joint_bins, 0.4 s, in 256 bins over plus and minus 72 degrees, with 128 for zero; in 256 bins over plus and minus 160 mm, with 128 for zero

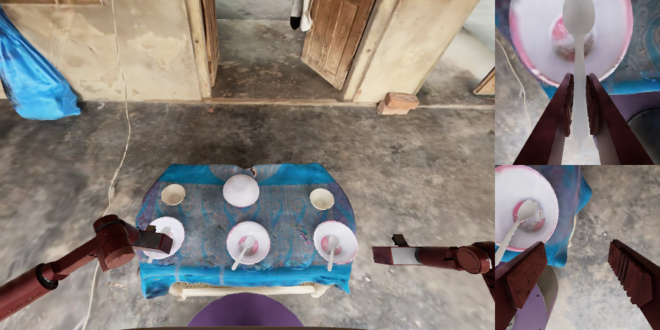R joints 85 -60 -81 -116 30 87 6, 332 -441 154, 32 -1 -95, -1 -100 0, 56. L joints 69 62 -37 -109 -22 89 -47, 365 301 113, 15 -2 -99, -15 -99 0, 10. Base. Camera 105 -1 904, 61 -1 -79, 0 -100 1

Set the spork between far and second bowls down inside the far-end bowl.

128 128 128 128 128 128 128 153 127 129 125 130 124 132 132 0 128 128 128
